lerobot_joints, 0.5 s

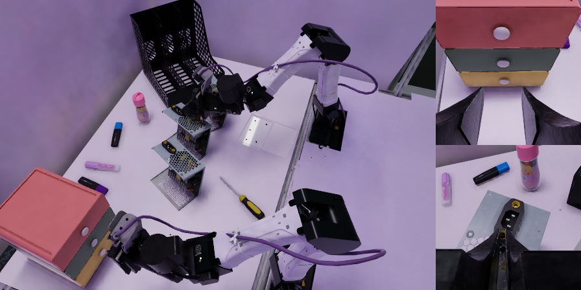R joints 40 103 61 28 38 22, 445 -54 167, 98 2 -18, -2 -98 -22, 5. L joints 27 79 44 23 31 6, 404 421 201, 98 -7 -18, -7 -100 0, 38. Camera 84 595 942, 21 -57 -80, -94 -35 0
{"right_j1.pos": 39.9, "right_j2.pos": 102.7, "right_j3.pos": 60.7, "right_j4.pos": 28.3, "right_j5.pos": 37.9, "right_j6.pos": 21.7, "right_grip.pos": 6, "left_j1.pos": 27.4, "left_j2.pos": 78.9, "left_j3.pos": 43.7, "left_j4.pos": 22.9, "left_j5.pos": 31.4, "left_j6.pos": 6.0, "left_grip.pos": 46}

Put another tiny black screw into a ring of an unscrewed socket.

{"right_j1.pos": 39.8, "right_j2.pos": 102.9, "right_j3.pos": 61.0, "right_j4.pos": 28.3, "right_j5.pos": 38.0, "right_j6.pos": 21.9, "right_grip.pos": 24, "left_j1.pos": 27.4, "left_j2.pos": 78.9, "left_j3.pos": 43.7, "left_j4.pos": 22.9, "left_j5.pos": 31.4, "left_j6.pos": 6.0, "left_grip.pos": 46}
